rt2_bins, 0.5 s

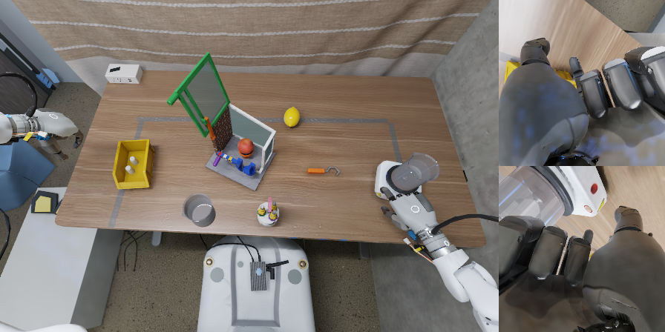R 399 -426 66, 53 -8 -85, -85 -12 -52, 42, tips -58 -136 238, -55 -189 239, -26 -143 137, -5 -145 133, 14 -152 126. L 511 584 183, -16 43 -89, 95 -17 -25, 35, tips -61 147 218, -61 192 219, -29 154 120, -8 155 117, 11 162 110. Camera 146 2 863, 42 2 -91, 2 -100 -2

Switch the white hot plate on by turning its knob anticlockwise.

0 112 102 141 66 91 142 134 128 128 128 128 128 128 128 128 128 128 128 128 128 128 128 128 128 128 128 128 128 154 128 128 128 128 128 128 128 128 128 128 128 128 128 128 128
